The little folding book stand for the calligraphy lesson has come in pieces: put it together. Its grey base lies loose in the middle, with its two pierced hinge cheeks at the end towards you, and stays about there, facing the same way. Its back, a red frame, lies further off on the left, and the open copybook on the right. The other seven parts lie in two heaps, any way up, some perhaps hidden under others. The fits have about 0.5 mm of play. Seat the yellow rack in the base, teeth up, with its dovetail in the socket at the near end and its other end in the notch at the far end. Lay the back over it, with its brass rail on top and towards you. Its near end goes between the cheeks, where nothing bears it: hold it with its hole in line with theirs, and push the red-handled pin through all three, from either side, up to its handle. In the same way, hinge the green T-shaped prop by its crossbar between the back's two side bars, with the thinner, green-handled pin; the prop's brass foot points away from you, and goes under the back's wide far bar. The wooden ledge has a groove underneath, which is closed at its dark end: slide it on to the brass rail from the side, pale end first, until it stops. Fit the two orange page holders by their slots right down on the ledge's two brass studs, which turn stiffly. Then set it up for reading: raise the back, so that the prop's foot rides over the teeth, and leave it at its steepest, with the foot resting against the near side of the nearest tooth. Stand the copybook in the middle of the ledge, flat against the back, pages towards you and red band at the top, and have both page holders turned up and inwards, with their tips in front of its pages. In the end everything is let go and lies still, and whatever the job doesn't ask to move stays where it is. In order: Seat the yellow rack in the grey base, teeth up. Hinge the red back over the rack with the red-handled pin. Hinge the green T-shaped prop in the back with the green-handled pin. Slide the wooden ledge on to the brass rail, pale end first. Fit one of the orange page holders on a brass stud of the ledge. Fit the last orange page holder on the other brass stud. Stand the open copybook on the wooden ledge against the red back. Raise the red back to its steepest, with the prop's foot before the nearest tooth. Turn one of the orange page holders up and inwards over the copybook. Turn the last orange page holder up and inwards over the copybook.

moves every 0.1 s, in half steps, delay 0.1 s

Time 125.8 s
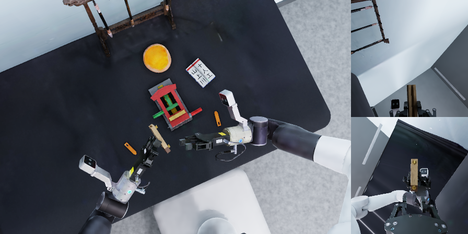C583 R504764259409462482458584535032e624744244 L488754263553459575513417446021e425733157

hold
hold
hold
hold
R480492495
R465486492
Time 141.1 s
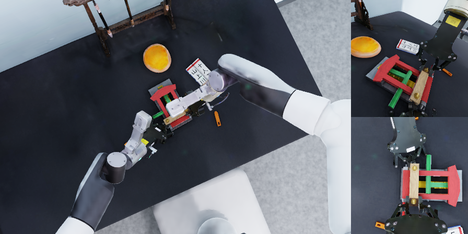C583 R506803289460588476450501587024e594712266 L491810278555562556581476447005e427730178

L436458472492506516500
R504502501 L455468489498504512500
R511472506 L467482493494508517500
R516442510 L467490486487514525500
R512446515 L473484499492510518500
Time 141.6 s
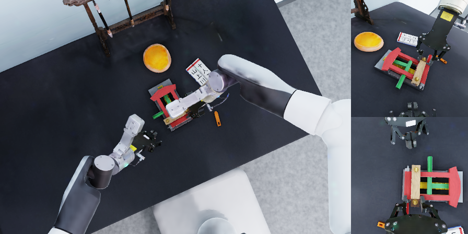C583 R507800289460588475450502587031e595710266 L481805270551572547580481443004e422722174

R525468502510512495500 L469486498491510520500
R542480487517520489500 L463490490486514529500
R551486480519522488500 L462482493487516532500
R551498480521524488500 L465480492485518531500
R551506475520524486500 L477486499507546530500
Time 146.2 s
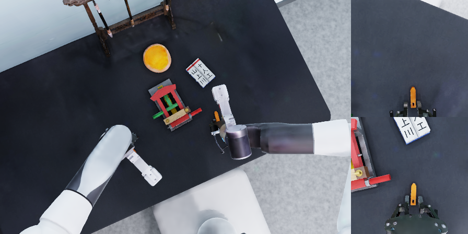C583 R535811282491594534597500526022e617724259 L458812260500600501430500428021e431703199

R499518504 L500520494
R499514502 L501516496
R500508500 L501510496
Re497494503 L501506496
Re497492503 L499504496
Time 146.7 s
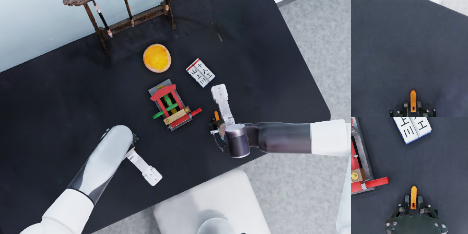C583 R535814283491594533597500525022e616725259 L458814260500600501430500428021e431704200

L499504496
hold
hold
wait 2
R500500500500500500479 L500500500500500500479
R500500500500500500479 L500500500500500500479
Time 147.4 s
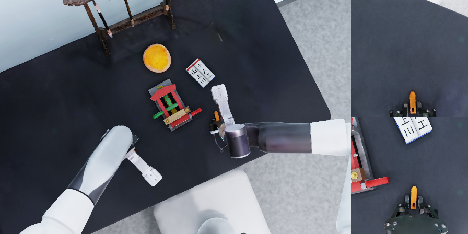C583 R535814283491594533597500526017e616724260 L458815259500600500430500428017e431705200

R500500500500500500487 L500500500500500500488
R500500500500500500489 L500500500500500500490
R500500500500500500489 L500500500500500500490
R500498500500500500489 L500500500500500500490
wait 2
R500466500 L502466501
R502432501500496500490 L504432501500498500490
R504430512504482506490 L515428518501484496490
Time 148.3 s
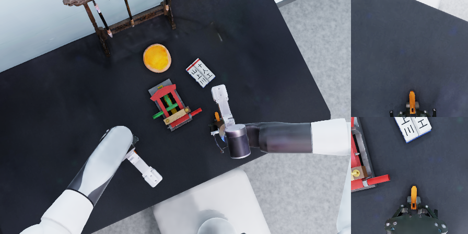C583 R535810282491594532596500526012e617723260 L459811258500600499431499428011e431703200

R509448518506470508490 L528446524502470494490
R517470519506466506490 L536468525500466494490
R517480519508466507490 L540478526500466494490
R518488515506466506490 L538486526500466494490
R518490515506466506490 L536488523500466494490
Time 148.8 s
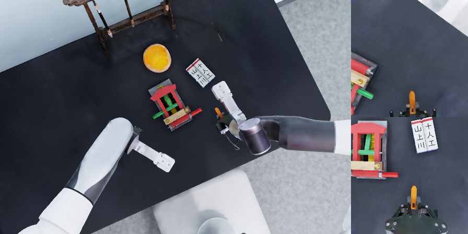C583 R536801285475591532585504553012e628715257 L466801264505600500453502412011e431700201

R519488517506466506490 L538488524500464494490e516492520
R520490515506468506490 L539488522500464494490e518490521
R520488515506468506490 L536484525499466496490
R518490515504466506490 L536484525500466494490
R519490519506468506490 L540486526500466494490
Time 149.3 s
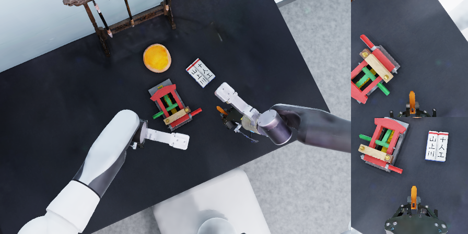C583 R538798287459588526562507578011e637711253 L475798269510600502485504401011e435700205

R519490519506468506490 L538490524500466494490
R520490515507468504490 L540488524501466492490
R521488518507468504490 L539488522501466492490
R518488517506466506490 L539488522500464494490
R518490521506466506490 L541488523500464494490
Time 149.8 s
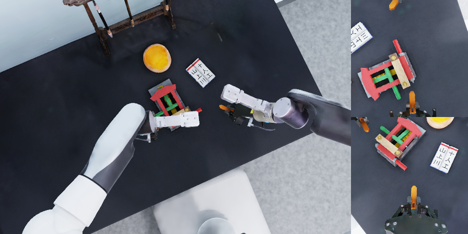C583 R541795290447583515534505594011e642707250 L483796275514599506518504402011e438703207

R517490519506468506490 L541488523500468494490
R515490518504474506490e504502495 L536490519498472493490
R513494513503482503490e503506497 L527492514500480494490
R509498510503486503490 L518504508501488496490
R509500505501488503490 L513514505499492497490
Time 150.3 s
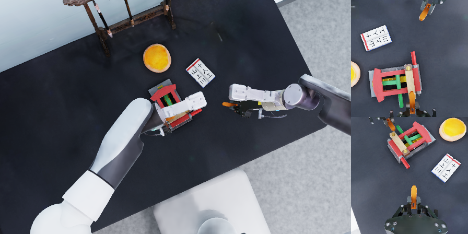C583 R543792293440580504509502600011e642706249 L490794280516598510542503409011e441707210

R508500507502490501490 L512516502499494497490
R504498506502492501490 L509512503501494498490
R503496503502492501490 L509512503499494497490e507502504
R505498504502490501490 L511512504499494497490e508500507
R504498506503490503490 L506510506500496500490
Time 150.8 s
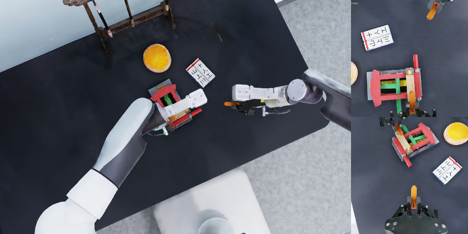C583 R545792293439579499500501600012e642706249 L493797281517598510547501412011e442710210

R502500505 L505504504
L504502499
hold
hold
L503506499500498500490
L505510498
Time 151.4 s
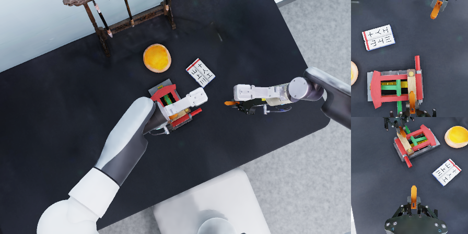C583 R545791294438578498497500600012e642706250 L493799281517598511549501413011e443710211

L506510496
L505508498
L508504503
L511502506
L509504503495498509490
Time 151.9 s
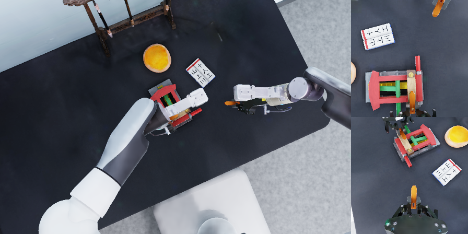C583 R545792294438578498497500600012e642706250 L494800281517598511549501413011e444711212

L504506501489498520490
L504502501492514516490e543462536
L502500501495530509490e528458524
L499500497498534506490
L499500497499534502490
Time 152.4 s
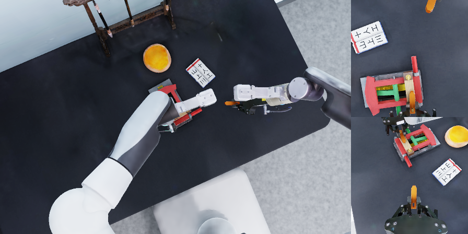C583 R545792294438578498497500600012e642706250 L494802281508600504539501408011e451706218

L499500497497520509490
L498504499495506521490
L502502501497502516490
hold
hold
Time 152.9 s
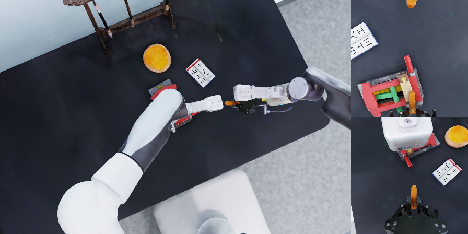C583 R545792294438578498497500600012e642706250 L494802281499600501527501404011e457703221

hold
L499500497500500500514
L499500497500500500510
L500500500498500499508
L499500502
hold
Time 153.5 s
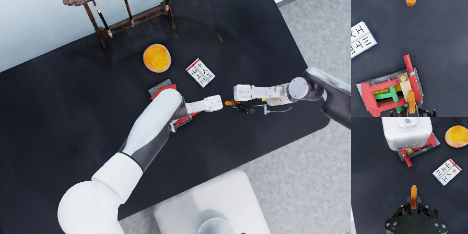C583 R545792294438578498497500600012e642706250 L494802281499600501527501404020e457703221

hold
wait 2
R493488508501486496490 L501470498
R487476514502474494490 L499440497501498498500
R481472519503478497490 L496440505
R459484509503478497490 L474462491507492492500
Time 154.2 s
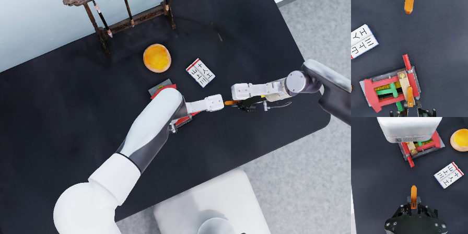C583 R544790295441580491486500599012e638705253 L494796280500600500528500404020e454700219

R435492499502474494490 L456478474510486484500
R432492494503476497490 L448484474507484486500
R435498492503482497490 L454492474507486486500
R432504487501484496490 L457500471508486484500
R422506482501482496490 L448502467508482484500
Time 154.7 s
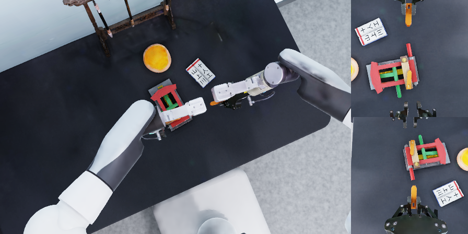C583 R531789295446582483468499595012e625705260 L485791275511599508538504408020e439699208

R447504488501488498490 L465502478506488489500
R450504487501488498490 L467502478506490489500
R439506486501486498490 L462502474508488484500
R422508480501482498490e430520514 L447502469508484484500
R448506486501488498490e453518507 L463502479504488489500
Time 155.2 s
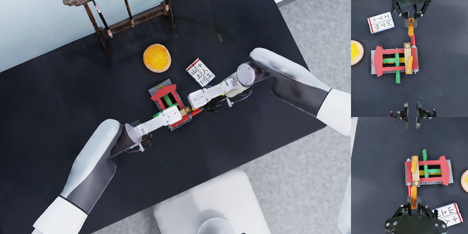C583 R516790291451584477457499590012e611707265 L475791269522596517549504413020e427703193

R456524487500492500490 L462502476506488487500
R463538491501494498490 L457502472510486484500
R460540486501492498490 L446504467508482484500
R475524492 L471502479503490491500
R491510495 L475502485503492492500
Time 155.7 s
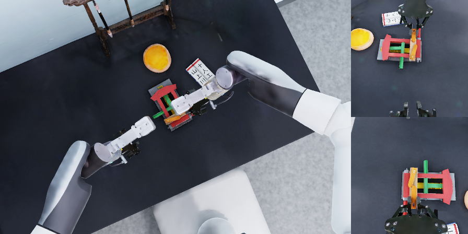C583 R506797289453585474450499587012e599712266 L465792263531592525559503419020e419705177

L479500487505494491500
L470502483504492493500
L479500487502492494500
L484500490502494494500
L488500492504496495500
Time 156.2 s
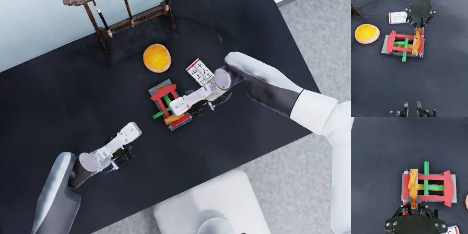C583 R505798289454585474450499587012e598712266 L460792260535589530564501423020e417705169

L486502491501496496500
L486502491501496496500
L486500493502496494500
L489500494
L494502498
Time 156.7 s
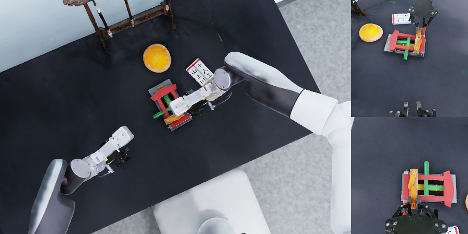C583 R505798289454585474450499587012e598712266 L457792258537587533566500425020e417705165

hold
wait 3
R502506501
R502512501
R502512501
R500510500
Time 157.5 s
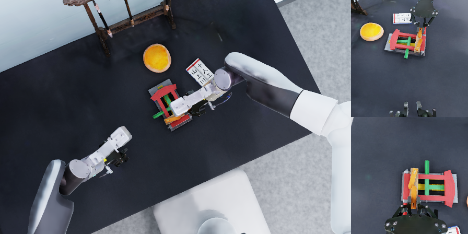C583 R506799288454585474450499587012e598713266 L456792258537587533567500425020e417705165

R496506499
R493504496
R493504496506500487490
R494508498512500477490
R496502499510508484490
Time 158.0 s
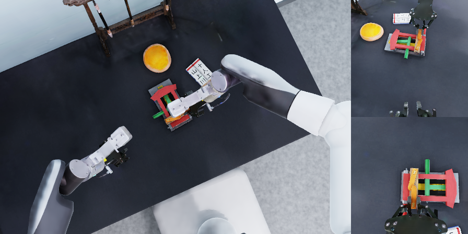C583 R505801288458588477451500587012e597713266 L456792258537587533566500425020e417705165

R496500501504518493490
R501500503501524498490
R501500503500524500490
R502502501503514491490
R504506501507506481490
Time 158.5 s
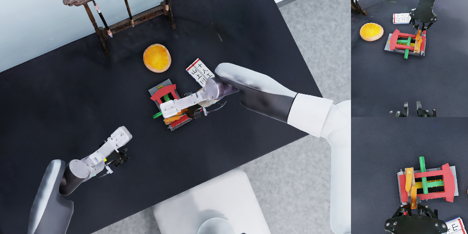C583 R504801289461591486465499594012e597711266 L456792258537587533566500425020e417705165

R498502499505500487490
hold
hold
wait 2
R500502500500500500514
R500502500500500500509
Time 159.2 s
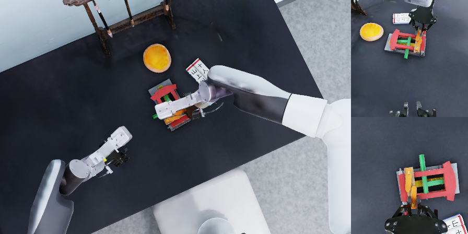C583 R504802289468594489466499594012e594710266 L456792258537587533566500425020e417705165

R500500500500500500507
R501500498
hold
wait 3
R507464504
R514430507500504500500
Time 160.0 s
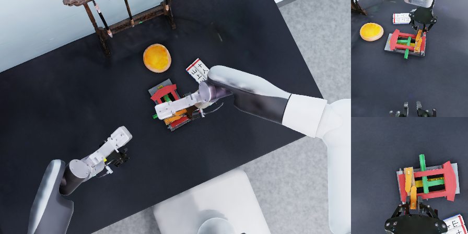C583 R505801288468594489466500594019e594710266 L456792258537587533566500425020e417705165

R516436529501520503500
R517462544501534503500
R520490545501540503500
R515502541501538503500
R517508537499538502500
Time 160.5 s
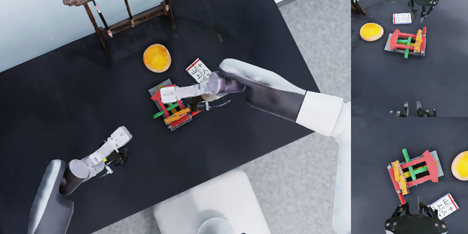C583 R509792297466594498489498599019e601707266 L456792258537587533566500425020e417705165

R516508539499540502500
R518508540499540504500
R518508540497540503500
R520508541497540501500
R518508540499540502500
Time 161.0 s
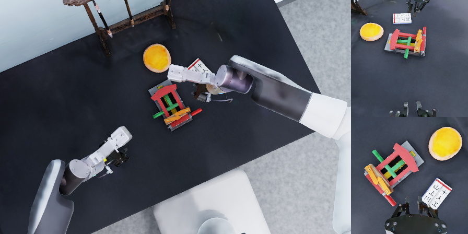C583 R514794307466593510524499597019e605715265 L456792258537587533566500425020e417705165

R517510537499540504500
R519512538499540504500
R509508522499522502500e498502499
R503506516497518501500e497490503
R510498531502524501500
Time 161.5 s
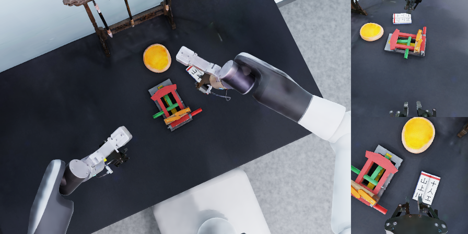C583 R518797315469593519552500586019e605722263 L456792258537587533566500425020e417705165

R509500529501524503500
R503504510499514502500
R501504509500512500500e494484506
R502502513499512502500e493478508
R507496522503512499500
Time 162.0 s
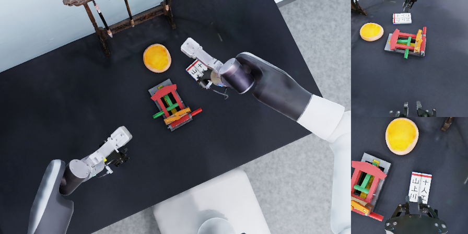C583 R519798319471593524565501576019e605722263 L456792258537587533566500425020e417705165

R504496518502514501500
R499498515499514502500
R502502513499512502500e494488504
R499500508499506502500e496484505
R502494507
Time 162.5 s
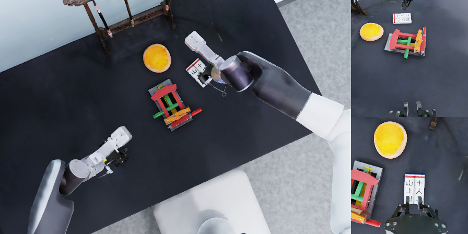C583 R521798323474593526572501569019e604721264 L456792258537587533566500425020e417705165

R498494506
R499496504
R499496504
R499496504
hold
hold
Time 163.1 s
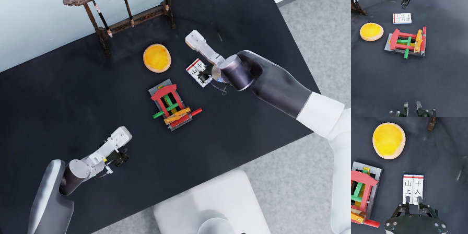C583 R521797323474593527573500569019e603720264 L456792258537587533566500425020e417705165

hold
R491524508500500500540
R487546514500500500540
R487552508501500498540
R492544506501502498521
R490536503498500499509
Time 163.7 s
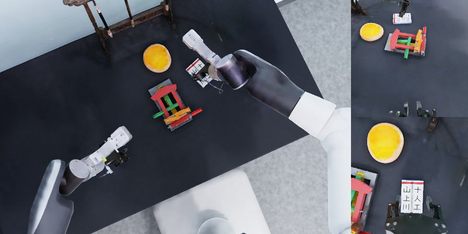C583 R519804326474592528573500568063e598722264 L456792258537587533566500425020e417705165

R492532504
R494526504
R497518501
R498516499
R497518501
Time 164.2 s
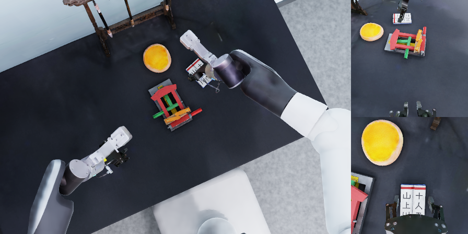C583 R517810328474593527573500568068e594723263 L456792258537587533566500425020e417705165

R496520501e485496501
R496518501e485496501
R497508503
R499504502
hold
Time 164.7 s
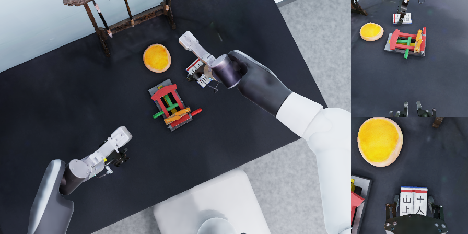C583 R517813328474593527573500568068e591723263 L456792258537587533566500425020e417706165

hold
hold
R500502500500500500460 L517502525500502500520
R500500500500500500460 L531504551502506501520
R501500498500500500460 L539502560502508501514
R501500498500500500460 L536504561501508498500
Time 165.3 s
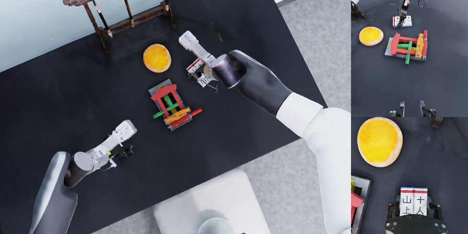C583 R516813328474593527573500569059e591723263 L460792264538586533565500424038e418707172

R500502500500500500460 L537504564501508498500
L536504561502508501500
R502476501 L537504559502508501500
R503452499 L538504562503508499500
R499438502503500503490 L537504559501508498500
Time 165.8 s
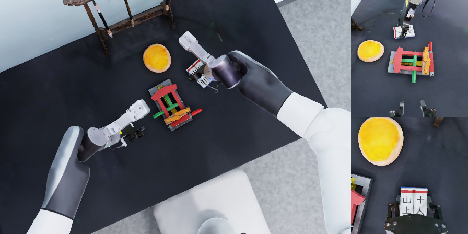C583 R517811328475593527573500569059e593723263 L469794279541586531559501420040e424709188

R504442495511500510490 L537504559500508500500
R512450483516500516490 L537504564502508501500
R518460479514502515490 L537504559503508499500
R521470476516502516490 L535504559501508498500
R518474472517500519490 L536506561500508500500
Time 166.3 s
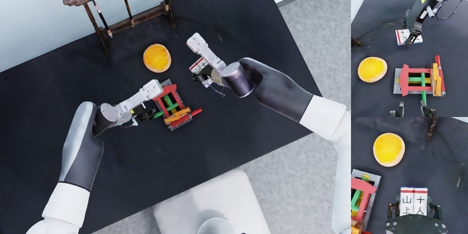C583 R518798325466586537573500568059e608721263 L478794294544585529553501415040e435712202

R522482472516500516490 L538506562502508501500
R523476470521500518490 L522506533
R525470464526500524490 L505504510
R531472458525500526490 L496502501
R533474459524500523490
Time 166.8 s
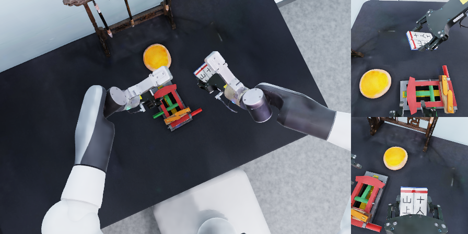C583 R523790318451568554573500568059e627722256 L484795303546585527550501413040e444713212

R533474459524500523490
R531474458524502523490
R532476456524502523490
R530476455526500524490
R522492472513500513490
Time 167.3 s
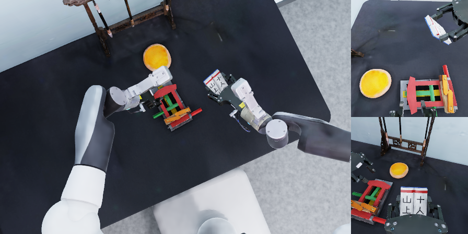C583 R529781309438540568574500567059e641722246 L483795303545585527550501413040e445713212

R519496475509500510490
R514478477516500516490
R518486472514500513490
R512496483508500507490
R509496486506500506490
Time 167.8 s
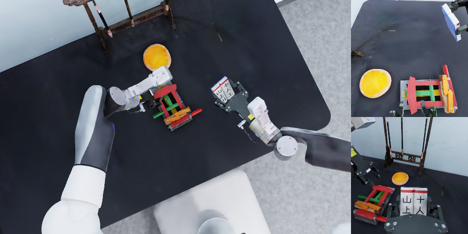C583 R534777304435524572574500567059e645723242 L483795303545585527550501413040e445713212

R508490488508500507490
R510494489506500506490
R508494488506500506490
R508494488506502506490
R508494488506500506490
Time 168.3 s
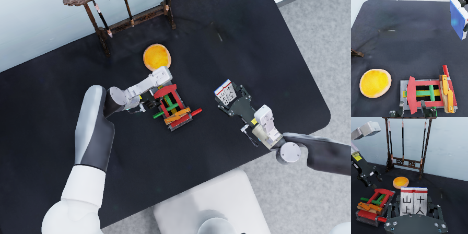C583 R536774301434514573574500567059e646723240 L483795303545585527550501413040e445713212

R506494489506500506490
R506498496
R501502496
hold
hold
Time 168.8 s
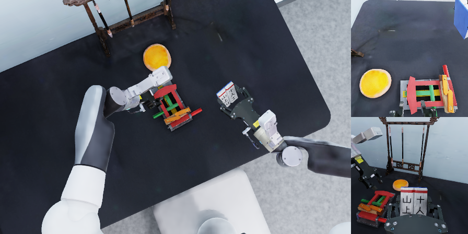C583 R537773299434510574575500567059e647724239 L483795303545585527550501413040e445714212

L509518505
L516530508
L523536508
L516530508
L513524506
L506514502
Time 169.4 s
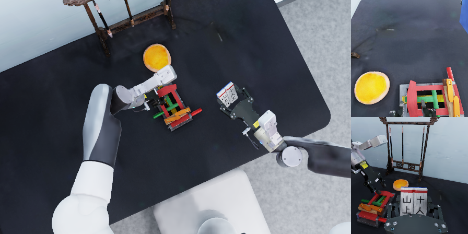C583 R537773299434510574575500567059e647724239 L487801305545585527550501413040e450717214

L506512502
L505512504
L509516503
L508516503
L508516503
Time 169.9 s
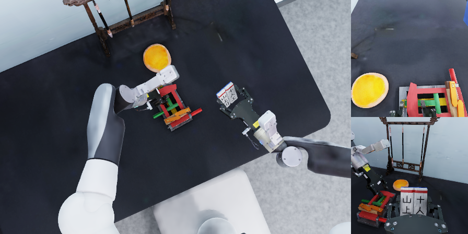C583 R537773299434510574574500567059e647724240 L488804306545585527550501413040e452719215

L506512502
L504506499
hold
hold
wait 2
L498502499500500500476
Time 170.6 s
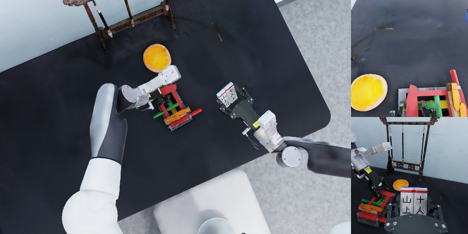C583 R537773299434510574574500567059e647724240 L489806307546585527550501413040e454720216

L498502499500500500476
L498502499500500500483
L500500500500502500491
L500500500500502500491
L500500500500500500491
